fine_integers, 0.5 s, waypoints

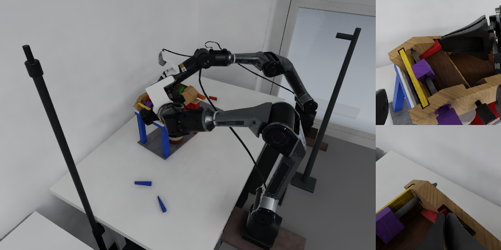R 503 104 244, 64 54 -54, 60 -80 -9, 0. L 416 199 272, 69 -62 -37, -54 -78 30, 88. Camera -27 787 775, 38 -68 -63, -87 -49 0
50302,10375,24417,-23614,-7285,-12395,0,41598,19924,27184,21669,-4387,12981,8760

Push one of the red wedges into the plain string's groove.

50202,7855,26825,-23503,-7173,-12671,0,41587,19934,27179,21669,-4373,12980,8766
